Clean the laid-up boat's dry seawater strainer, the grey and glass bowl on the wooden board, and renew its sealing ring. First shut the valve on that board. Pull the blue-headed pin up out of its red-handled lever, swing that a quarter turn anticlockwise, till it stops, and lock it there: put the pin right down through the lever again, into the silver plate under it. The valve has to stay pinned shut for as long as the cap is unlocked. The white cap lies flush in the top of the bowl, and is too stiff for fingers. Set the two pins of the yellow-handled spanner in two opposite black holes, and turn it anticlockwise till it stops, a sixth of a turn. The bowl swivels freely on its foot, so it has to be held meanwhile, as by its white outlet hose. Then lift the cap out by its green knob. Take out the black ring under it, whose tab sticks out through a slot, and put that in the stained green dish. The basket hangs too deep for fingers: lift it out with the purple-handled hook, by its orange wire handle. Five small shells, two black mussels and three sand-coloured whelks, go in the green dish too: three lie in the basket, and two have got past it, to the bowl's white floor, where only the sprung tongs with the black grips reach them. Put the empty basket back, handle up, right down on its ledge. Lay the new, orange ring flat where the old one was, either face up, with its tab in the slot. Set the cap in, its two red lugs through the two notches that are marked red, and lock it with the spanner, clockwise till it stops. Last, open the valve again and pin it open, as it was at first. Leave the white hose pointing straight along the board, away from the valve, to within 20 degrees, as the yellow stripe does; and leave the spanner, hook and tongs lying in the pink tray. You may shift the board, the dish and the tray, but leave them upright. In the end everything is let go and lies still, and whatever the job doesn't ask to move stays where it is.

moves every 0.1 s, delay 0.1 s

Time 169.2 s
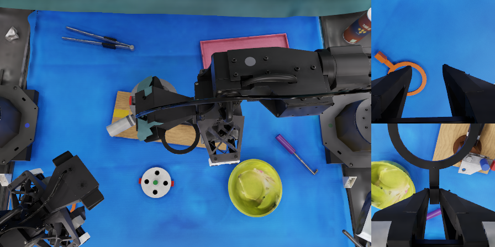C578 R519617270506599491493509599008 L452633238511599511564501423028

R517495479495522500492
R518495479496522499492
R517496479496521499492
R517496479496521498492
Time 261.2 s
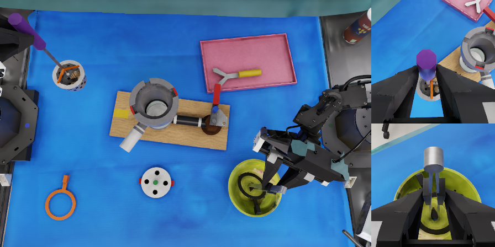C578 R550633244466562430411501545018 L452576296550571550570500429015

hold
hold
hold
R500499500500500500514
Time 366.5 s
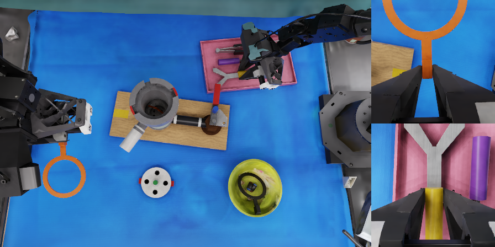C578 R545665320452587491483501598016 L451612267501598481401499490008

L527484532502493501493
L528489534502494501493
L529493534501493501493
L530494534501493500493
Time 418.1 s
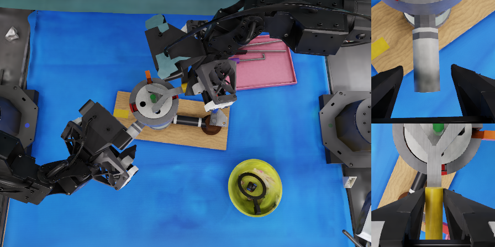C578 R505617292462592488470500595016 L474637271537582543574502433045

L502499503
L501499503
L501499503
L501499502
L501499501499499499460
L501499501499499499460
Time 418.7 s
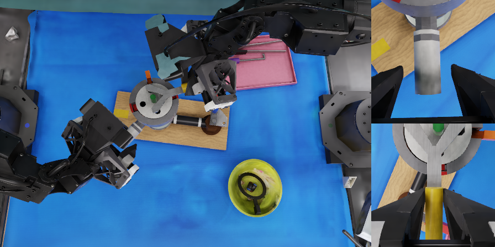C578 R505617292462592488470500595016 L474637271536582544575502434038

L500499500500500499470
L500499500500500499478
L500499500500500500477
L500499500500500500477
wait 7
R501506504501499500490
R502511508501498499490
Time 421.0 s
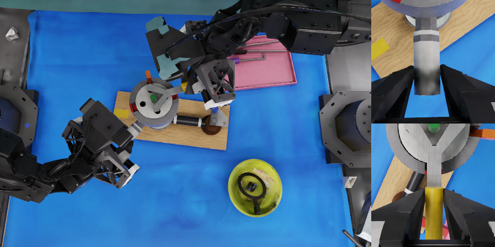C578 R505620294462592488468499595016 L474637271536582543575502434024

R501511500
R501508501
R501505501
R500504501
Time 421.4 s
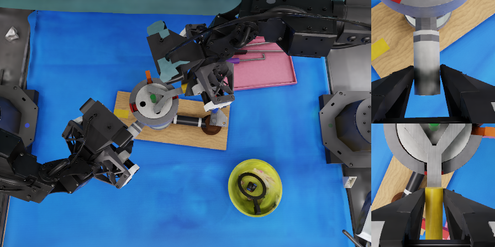C578 R505622294462592488468499595016 L474637271536582543575502434024

R502503497500506498490
R503503492501512496490
R503502488502516495490
R503500489502517494490
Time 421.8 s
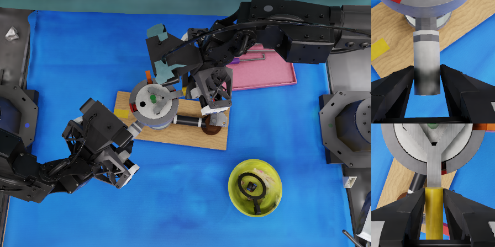C578 R506624292465593491477501597016 L474637271536582543575502434024

R502499488502517496490
R501499487501517496490
R500499487501517497490
R499498487501518498490
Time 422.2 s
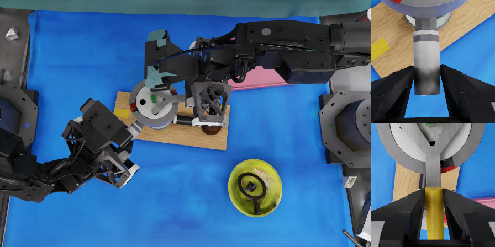C578 R507624289468595500500500600016 L474637271536582543575502434024

R499499487501518498490
R498499487501518498490
R497499487501517498490
R497499487501518498490
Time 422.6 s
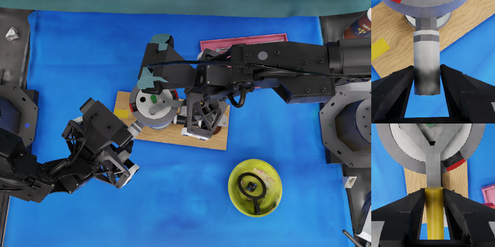C578 R506624285471596507523500597016 L474637271536582543575502434024

R495499487501518499490
R494499488501518499490
R494498488501518499490
R493499489501518499490
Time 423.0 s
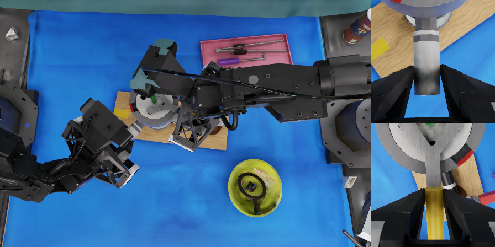C578 R505624281476596513545499589016 L474637271536582543575502434024

R492499489501518499490
R492498489500518499490
R494497493501511500490
R494498495501510499490
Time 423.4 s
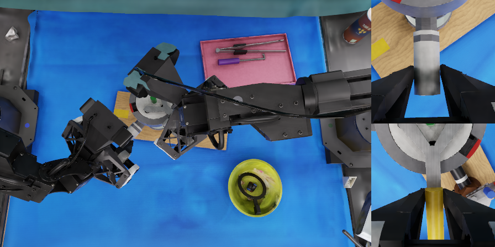C578 R503624278481597518563499578016 L474637271536582543575502434024

R493497494501511500490
R493498494501511500490
R492497495501512500490
R492497494501513500490
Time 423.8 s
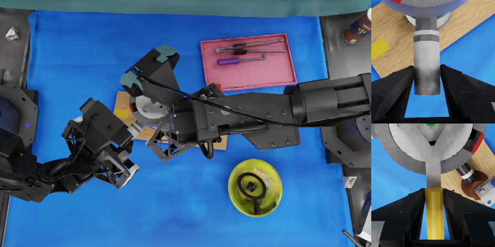C578 R502624276484597520573498569016 L474637271536582543575502434024

R492498494501513501490
R493497496500509502490
R493497496500504502490
R494497496500502503490 L502500499
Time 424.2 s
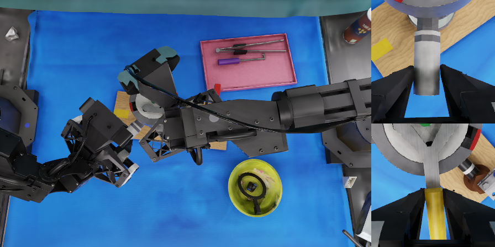C578 R501624276489597522579496561016 L473637272535582544575503434024

R494497496500502503490 L502500498
R494497496500502503490 L502500498
R494497496500502503490 L502500499
R494497497500502503490 L502500499
R494497496500502503490 L502500498
R494497496500502503490 L502500498
R494497496500502503490 L502500498
R494497496500502503490 L502500498
R494497496500502503490 L502500499
R494497496500502503490 L502500498
R495497498500498503490 L502500498
R497497499500494503490 L502500498
R499497502500491503490 L502500499
R501497503500489503490 L502500498
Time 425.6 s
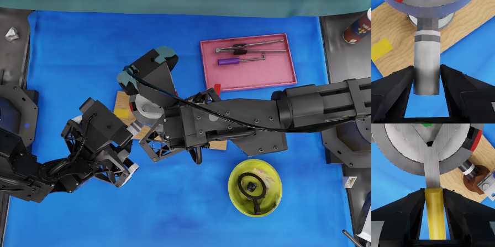C578 R501624276488597521577496563016 L473637272535582544576503435024

R501496503500493503490 L502500498
R501496502501497502490
R501496502
R501497501
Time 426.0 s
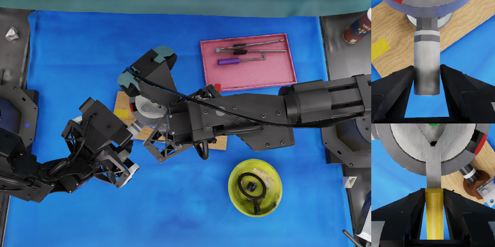C578 R501625276485597519573498569015 L474637272536583544576502435024

R496485501501499503490
R492475499500499506490
R494465500500499505490
R497459500501499503490
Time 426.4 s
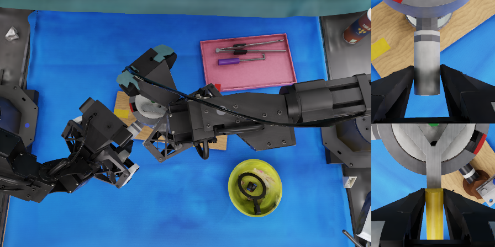C578 R501623276485597519572498569015 L474637271536583543576501435024

R499465500501500502490
R504477501501500500490
R503486501
R501487501
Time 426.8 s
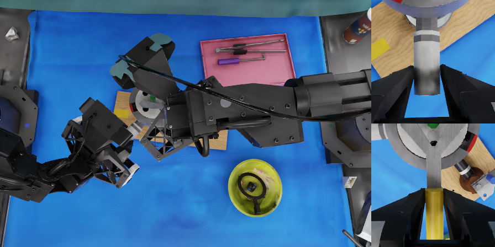C578 R501617276486597519572497569015 L474637271536583543576501435024

R499487500
R499488500501500503490
R499490501
R499492500
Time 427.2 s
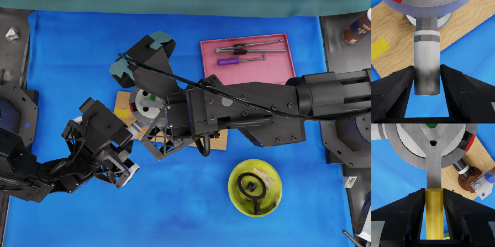C578 R501615276486597520572497569015 L474637271536583543576501435024

R500495499
R500498499
hold
hold
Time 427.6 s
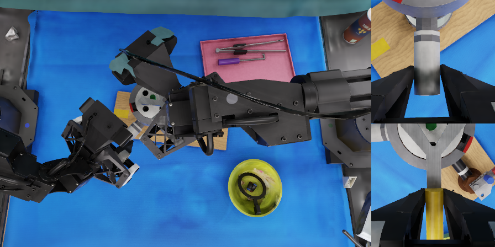C578 R501614277484597520572497569015 L474637271536583543576501435024

hold
R490498510500496500490 L500500500500500500514
R481495521499492499490 L500500501500500500508
R474496531499491498490 L499501500500500500506
R482505528500496497490 L495505501
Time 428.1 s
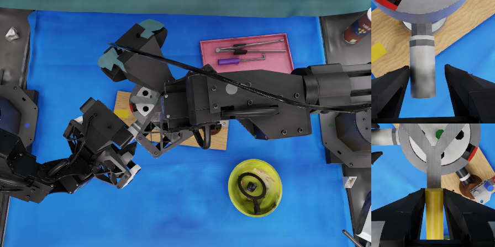C578 R497610278481596518566499575015 L475636271538582543575500434032

R497514531499496496490 L492505504500504502500
R508522535499493496490 L491504506500509502500
R515526540499490495490 L489504509500511501500
R513516531499494497490 L491505510500507501500
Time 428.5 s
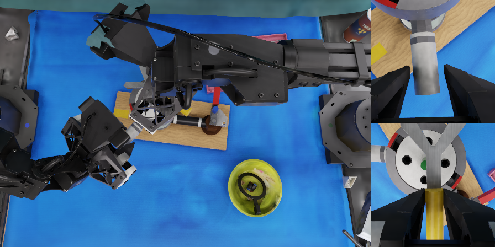C578 R496613288482597516558497581015 L474635271541582540569500428032

R518513527499494499490 L490505511500507501500
R523516526499492499490 L490506512500509502500
R528518528498490499490 L489506514500511502500
R522515526499494498490 L491506512500507502500
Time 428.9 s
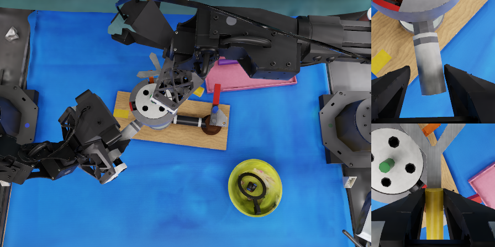C578 R502617297482597513549497587015 L472635273547582534559500419032

R522516526499494498490 L491506512499507502500
R525518525498492498490 L491507513500508502500
R529521528498490499490 L491507514499510502500
R523517525498494499490 L492507511499506502500
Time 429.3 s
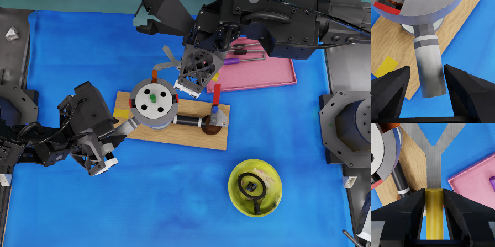C578 R510621305481598511538497592015 L471635276551581528547501412032

R523519522498494499490 L492508511499505502500
R527523519498492499490 L492508510499506502500
R531526520498490499490 L492508511499507502500
R525521518498495499490 L493508509499504502500
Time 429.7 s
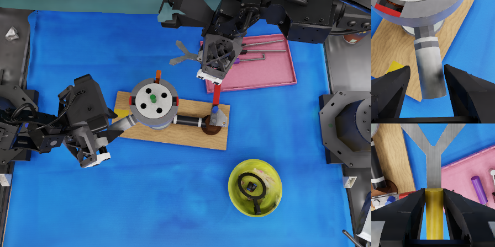C578 R518626313480598508527498596015 L470635279554581522536501407032

R525524514498495498490 L494508508498503502500
R528529510498492498490 L494508508499504502500
R532533510498490499490 L494508509499505502500
R526526510498495499490 L494508508498503502500
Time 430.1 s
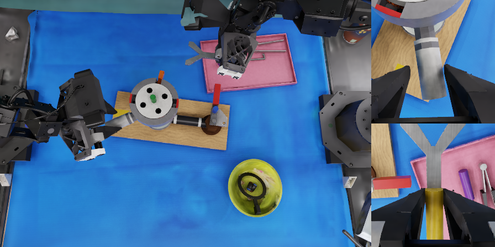C578 R526632317479598505515498599015 L469635281556581517528501404032

R525527508497495499490 L494509508498502503500
R528532504497492499490 L494508508498503503500
R532537504497491499490 L494508508498504502500
R526530504498495499490 L495508507498502502500
